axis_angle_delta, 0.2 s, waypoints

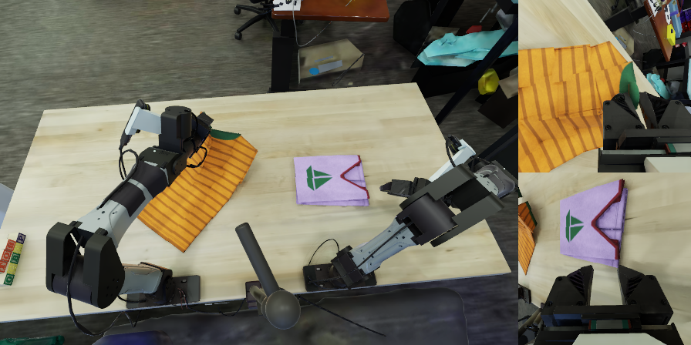R 213 -420 90, 50 55 -67, 1 -77 -64, 39. L 426 106 197, 82 -21 -54, 32 -62 72, 11. Camera -112 -20 851, 48 -3 -87, -8 -100 -1

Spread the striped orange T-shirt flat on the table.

right position: 0.0 0.0 0.0; gripper: 4.0
left position: 2.5 -0.9 -1.0; rotation: 0.80 -0.20 0.56 5.7; gripper: 0.0
